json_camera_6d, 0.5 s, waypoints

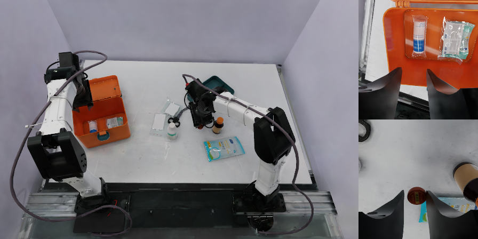R 91 18 999, -10 22 97, 97 -21 15, 25. L -377 -49 886, -25 16 95, 94 -21 28, 33. Camera 940, 3 -52 -85
{"right": {"position": [0.091, 0.018, 0.999], "rotation": [-0.232, -0.954, 0.190, 0.967, -0.205, 0.150], "gripper": 0.025}, "left": {"position": [-0.377, -0.049, 0.886], "rotation": [-0.242, -0.965, 0.099, 0.937, -0.206, 0.282], "gripper": 0.033}}

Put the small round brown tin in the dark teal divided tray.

{"right": {"position": [0.143, -0.088, 1.071], "rotation": [0.028, -0.975, 0.221, 1.000, 0.029, 0.004], "gripper": 0.015}, "left": {"position": [-0.377, -0.049, 0.886], "rotation": [-0.242, -0.965, 0.100, 0.937, -0.206, 0.282], "gripper": 0.034}}
